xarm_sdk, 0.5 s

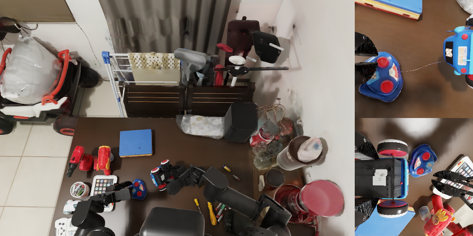R 342 73 138, 19 67 -72, 74 38 55, 59. L 290 257 83, 42 -34 -84, -91 -24 -35, 10. Camera 72 -22 1327, 45 2 -89, 2 -100 -2
right.set_servo_cartesian([342.0, 72.7, 138.1, 142.6, -25.3, 135.3])
right.set_gripper_position(480)
left.set_servo_cartesian([290.4, 257.4, 82.6, -157.3, -24.2, -85.2])
left.set_gripper_position(78)

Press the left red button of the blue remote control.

right.set_servo_cartesian([341.8, 72.7, 138.0, 142.5, -25.3, 135.4])
right.set_gripper_position(145)
left.set_servo_cartesian([308.1, 226.8, 57.8, -157.4, -24.4, -85.2])
left.set_gripper_position(0)
